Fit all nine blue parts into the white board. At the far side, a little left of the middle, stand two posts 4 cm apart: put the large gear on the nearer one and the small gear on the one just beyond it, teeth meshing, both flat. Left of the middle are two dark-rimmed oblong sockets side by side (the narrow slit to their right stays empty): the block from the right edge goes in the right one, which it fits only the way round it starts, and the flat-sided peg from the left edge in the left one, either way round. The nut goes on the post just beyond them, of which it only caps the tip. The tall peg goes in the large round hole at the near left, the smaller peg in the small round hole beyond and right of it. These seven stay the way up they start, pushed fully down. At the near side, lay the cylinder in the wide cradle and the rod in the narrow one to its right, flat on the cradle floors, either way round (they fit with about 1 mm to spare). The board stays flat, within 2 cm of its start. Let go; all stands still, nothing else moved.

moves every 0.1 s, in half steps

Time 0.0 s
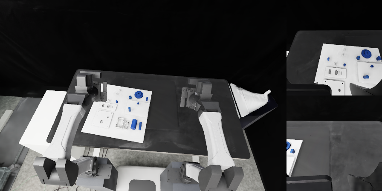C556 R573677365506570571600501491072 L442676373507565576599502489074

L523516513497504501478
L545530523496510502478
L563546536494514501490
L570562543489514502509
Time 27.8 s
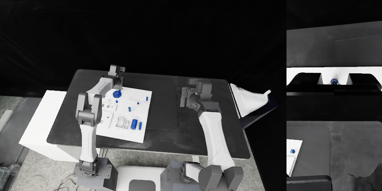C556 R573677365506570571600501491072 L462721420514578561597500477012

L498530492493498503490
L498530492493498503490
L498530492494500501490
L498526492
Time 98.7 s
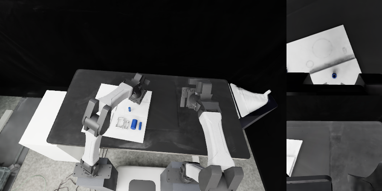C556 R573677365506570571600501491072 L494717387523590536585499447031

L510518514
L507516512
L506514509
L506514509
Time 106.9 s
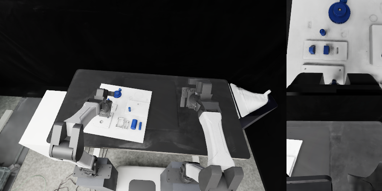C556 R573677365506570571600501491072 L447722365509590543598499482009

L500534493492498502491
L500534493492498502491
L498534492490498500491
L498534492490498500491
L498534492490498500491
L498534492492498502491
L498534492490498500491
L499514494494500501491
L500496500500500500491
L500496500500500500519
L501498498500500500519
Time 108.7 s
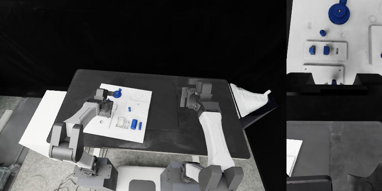C556 R573677365506570571600501491072 L447721365509590543598499482028

L499436487
L498418489
L521424483494500501520
L545440473489502502520
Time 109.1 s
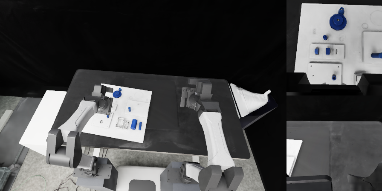C556 R573677365506570571600501491072 L448711365510589545598499481044

L567468459483500503510
L584486451479500503500
L580492453479494505500
L578494461479490505500
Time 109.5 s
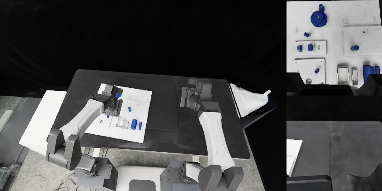C556 R573677365506570571600501491072 L462707359513591539597497474048

L576498467480488508500
L576502467479488510500
L573502468479488510500
L566500470482490509500
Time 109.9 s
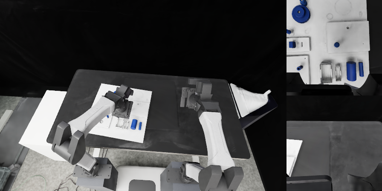C556 R573677365506570571600501491072 L476706354513594532596496474048

L554502474484488509500
L545502477487490508500
L534504482489490509500
L529508486490490510500
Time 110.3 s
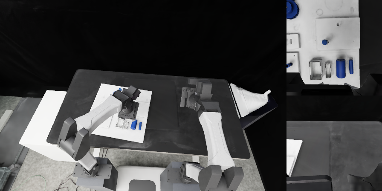C556 R573677365506570571600501491072 L483706351512595527597495475048

L524512490492492509500
L520514492493492510500
L518514495494494508500
L519512496494494508500
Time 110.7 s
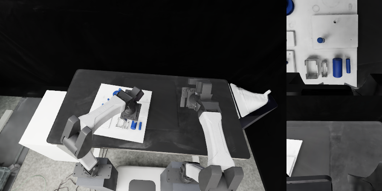C556 R573677365506570571600501491072 L486707350511596525597496476048

L521512497495494507500
L521512497495494507500
L516510499495494507500
L512506501497494508500
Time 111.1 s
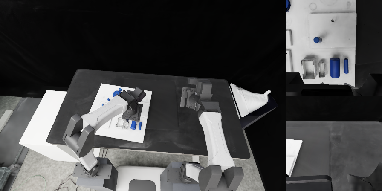C556 R573677365506570571600501491072 L488708349510597524597496476048

L509504501497496508500
L507504500497496508500
L507506500497496508500
L506508499497496508500
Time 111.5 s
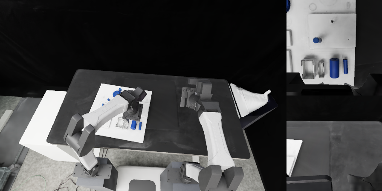C556 R573677365506570571600501491072 L488708350510597524597496477048

L503508499498496506500
hold
hold
hold
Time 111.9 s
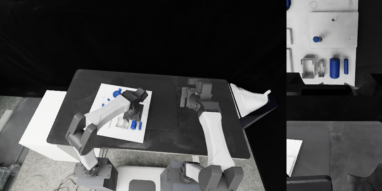C556 R573677365506570571600501491072 L489709349507597523598498478048

hold
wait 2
L502518504
L503536509
L504552512
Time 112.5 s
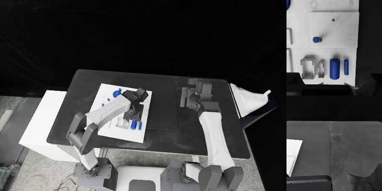C556 R573677365506570571600501491072 L489710350506597522598499479048

L504560515
L501556513
L503546514
L504538515
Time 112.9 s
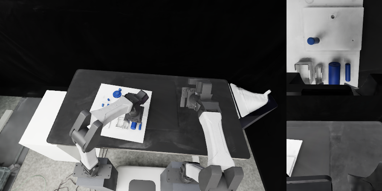C556 R573677365506570571600501491072 L489717351505598522598500479048

L503534514
L501530513
L499530509
L497530508
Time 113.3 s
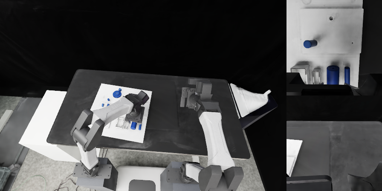C556 R573677365506570571600501491072 L490719352506597523598499479048

L495532507
L495532507
L495526507
L494520505
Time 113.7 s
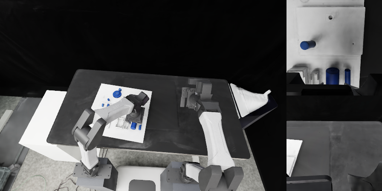C556 R573677365506570571600501491072 L491722352506597523598499479048

L494516505
L492516504
L492516504
L491516503
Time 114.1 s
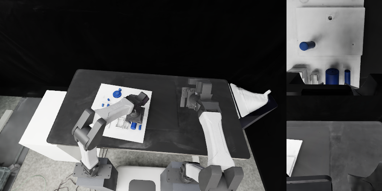C556 R573677365506570571600501491072 L491722352506597523598499479048

L492512502
L495506504
hold
hold
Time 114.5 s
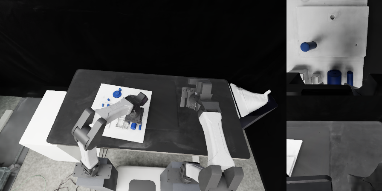C556 R573677365506570571600501491072 L490724353506597523598499478048

hold
hold
hold
hold
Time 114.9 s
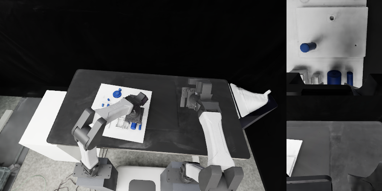C556 R573677365506570571600501491072 L490724353507597524598499478048

L499500497498498499460
L499500497498498499460
L499500497500498500467
L499500497500498500471
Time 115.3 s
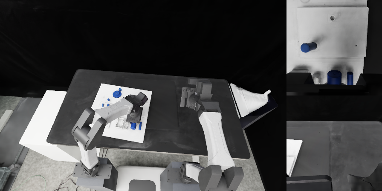C556 R573677365506570571600501491072 L490724353507597523598499478029

L499500497500498500471
L499500497500500500471
L499484497
L499468497
L501446498
L501424498
L482420505
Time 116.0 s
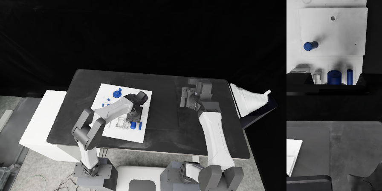C556 R573677365506570571600501491072 L489720353506597522598499478029

L460426509
L428442506
L415454507503500499490
L418466502
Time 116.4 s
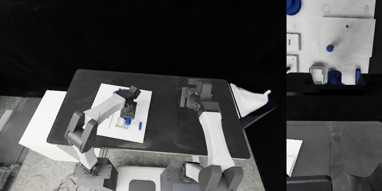C556 R573677365506570571600501491072 L479714356506597524598499483029

L429480495500506500490
L443486495500508500490
L455486496500508500490
L472482498501508498490
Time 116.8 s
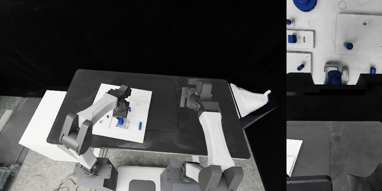C556 R573677365506570571600501491072 L470715356504597522599499483029

L484488499504508498490
L491494496504508498490
L494498498505506496490
L498498506508504496490
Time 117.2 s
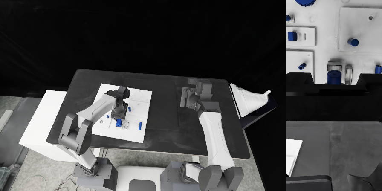C556 R573677365506570571600501491072 L468717354504598519598500482029

L502496511511504495490
L505496513511504495490
L505496513511504495490
L505490513511504495490
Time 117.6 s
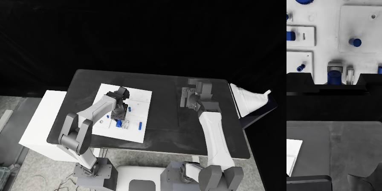C556 R573677365506570571600501491072 L467719355504598520598499481029

L505488513508504496490
L504486512508504496490
L505486513508504496490
L505486511508504496490
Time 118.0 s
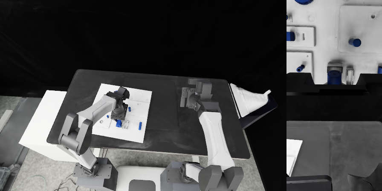C556 R573677365506570571600501491072 L467719355505598520598499481029

L504486512508502496490
L504486512508502496490
L503486509507502497490
L502488504
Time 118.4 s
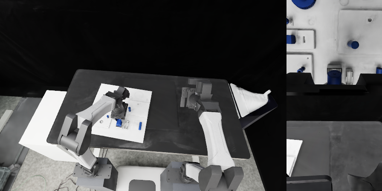C556 R573677365506570571600501491072 L468718356506597523598498480029

L502492501
L502496501
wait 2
L501502498
L501506498497500501490
L501510498
L499512497495500504490
L499516497493500503490
L499520497492500504490
L499524497492500504490
L500528500492500504490
L501532506493500503490
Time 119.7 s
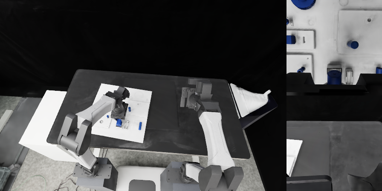C556 R573677365506570571600501491072 L468718356506597522598498480029

L502534508493500503490
L502534508
L501534506
L499534504
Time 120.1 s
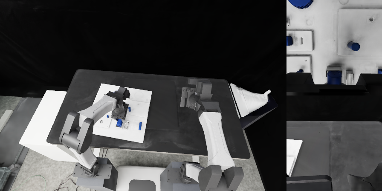C556 R573677365506570571600501491072 L468720357506598521598498479029

L499536504
L499538504
L499542504
L498540506
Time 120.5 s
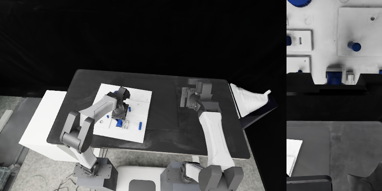C556 R573677365506570571600501491072 L468722356506598521598498479029

L499534504
L499532504
L501530506
L499530504
L501530506
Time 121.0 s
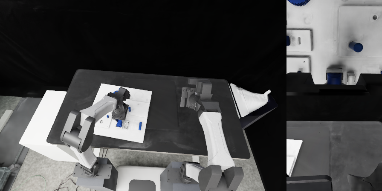C556 R573677365506570571600501491072 L468723356506598520598499479029

L501524506
L501520506
L500500500
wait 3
L500486500
L500472500
L500472500500500500515
L500474500500500500515
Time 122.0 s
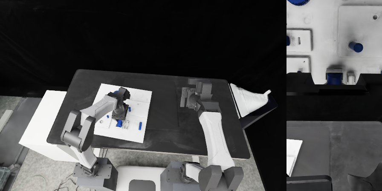C556 R573677365506570571600501491072 L468723357506598520598499479036

L500478500500500500514
L498478499
L499480497
L498480496
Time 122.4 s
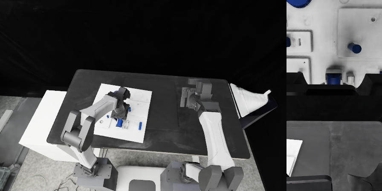C556 R573677365506570571600501491072 L469722357506598521598498479042

L496482495
L494488491
L495466489
L497442491
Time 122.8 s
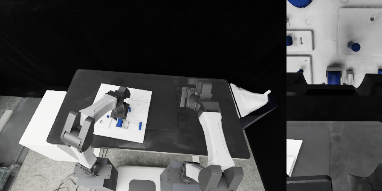C556 R573677365506570571600501491072 L468719357505598519598499479042

L497416493
L497406491
L521430476497498501491
L546458461493498503491
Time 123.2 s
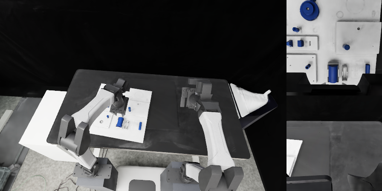C556 R573677365506570571600501491072 L470705358508597523598497479033

L570488454491496503500
L585504454491494503500
L586512467492488504500
L558520482494486505500
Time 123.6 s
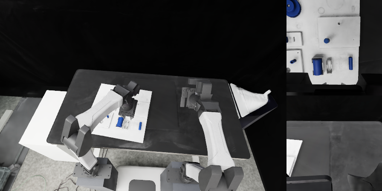C556 R573677365506570571600501491072 L484701351510597521597495476034

L558526486493484507500
L558528486494484508500
L564526488495486507500
L561526486497488505500
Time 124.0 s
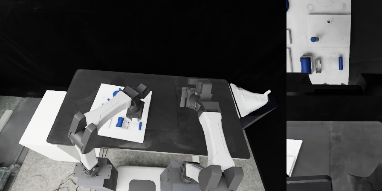C556 R573677365506570571600501491072 L493702349509598519597495478034

L540524491497488508500
L524534500497488508500
L515542503497490508500
L511546505497492508500
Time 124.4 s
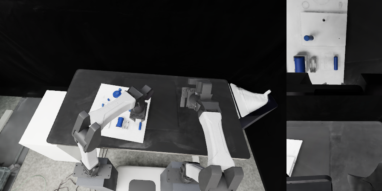C556 R573677365506570571600501491072 L497703348509598519598495481034

L511548505500492507500
L513550506501494506500
L514552507501494506500
L514556505500494507500
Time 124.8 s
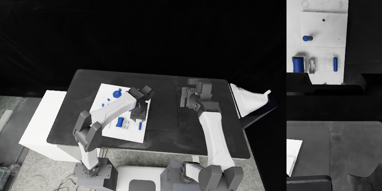C556 R573677365506570571600501491072 L497705349508598519598495482034

L514556505500496507500
L511550502500496507500
L508544503499496504500
L508540503499496504500
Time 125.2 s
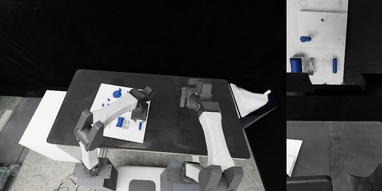C556 R573677365506570571600501491072 L498707349508598519598495482034

L506540502499496504500
L506538502498496506500
L504538501498496506500
L504534501498496506500
